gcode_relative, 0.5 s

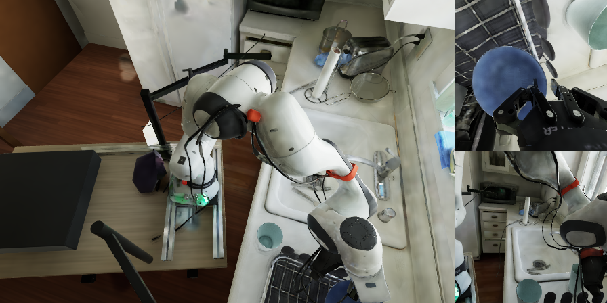R 495 -432 161, 38 -25 -89, 69 72 10, 35. Camera 87 -469 981, 2 54 -84, 100 -4 0

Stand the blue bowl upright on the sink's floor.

G91 G1 X-0.5 Y0.1 Z0.0 A0.0 B0.0 C0.0 S35.5
